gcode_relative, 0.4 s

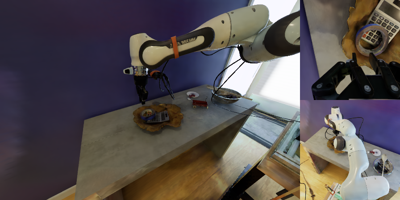R 604 535 121, -2 3 -100, -100 9 2, 35. Camera 135 744 445, 74 -42 -53, -51 -86 -3

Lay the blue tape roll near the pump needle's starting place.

G91 G1 X-0.6 Y0.6 Z-0.6 A-0.1 B0.0 C-0.1 S35.2
